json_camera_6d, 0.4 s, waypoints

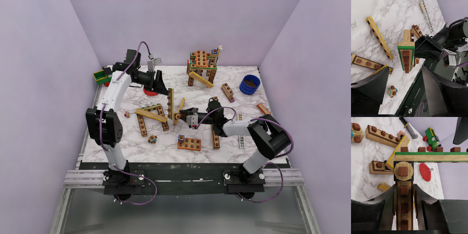R 31 -10 930, -97 -7 23, 1 -97 -25, 31. L -62 -126 858, 82 13 56, 53 20 -82, 66. Camera 939, 2 -48 -87
{"right": {"position": [0.031, -0.010, 0.930], "rotation": [-0.243, 0.244, -0.939, 0.008, -0.967, -0.253], "gripper": 0.031}, "left": {"position": [-0.062, -0.126, 0.858], "rotation": [0.219, -0.971, -0.096, 0.533, 0.202, -0.822], "gripper": 0.066}}

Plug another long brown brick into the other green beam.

{"right": {"position": [0.028, -0.007, 0.930], "rotation": [-0.245, 0.245, -0.938, 0.003, -0.967, -0.253], "gripper": 0.000}, "left": {"position": [-0.046, -0.124, 0.869], "rotation": [0.209, -0.969, -0.132, 0.530, 0.226, -0.817], "gripper": 0.066}}
